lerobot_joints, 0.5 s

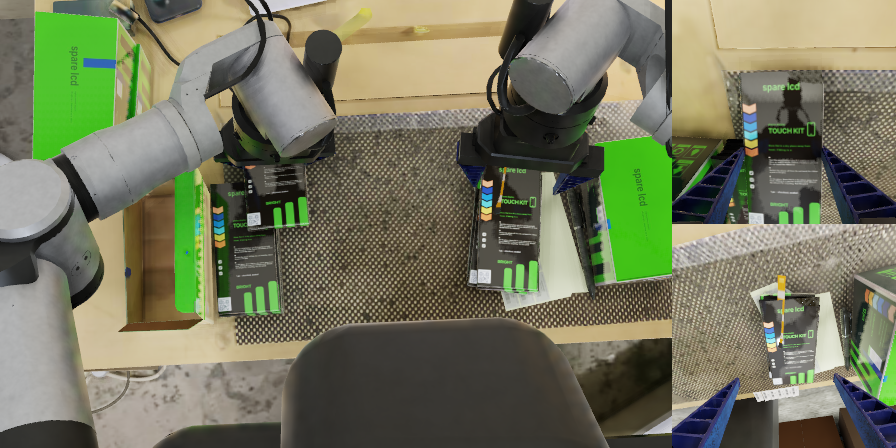R joints -64 -54 59 -90 -85 90 -33, 327 -206 121, -19 2 -98, -16 -99 1, 94. L joints -70 30 -71 -74 68 81 28, 386 84 56, 2 7 -100, 2 -100 -7, 78. Camera 133 20 1135, 15 -1 -99, -6 -100 0
{"right_j1.pos": -63.6, "right_j2.pos": -53.6, "right_j3.pos": 59.3, "right_j4.pos": -89.6, "right_j5.pos": -84.5, "right_j6.pos": 90.5, "right_j7.pos": -32.8, "right_grip.pos": 91, "left_j1.pos": -70.2, "left_j2.pos": 30.0, "left_j3.pos": -70.6, "left_j4.pos": -73.6, "left_j5.pos": 67.6, "left_j6.pos": 81.2, "left_j7.pos": 28.3, "left_grip.pos": 76}

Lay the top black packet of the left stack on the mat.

{"right_j1.pos": -62.2, "right_j2.pos": -61.6, "right_j3.pos": 58.2, "right_j4.pos": -111.0, "right_j5.pos": -77.6, "right_j6.pos": 87.1, "right_j7.pos": -20.2, "right_grip.pos": 97, "left_j1.pos": -66.6, "left_j2.pos": 24.4, "left_j3.pos": -80.2, "left_j4.pos": -99.6, "left_j5.pos": 42.2, "left_j6.pos": 84.5, "left_j7.pos": -5.6, "left_grip.pos": 58}
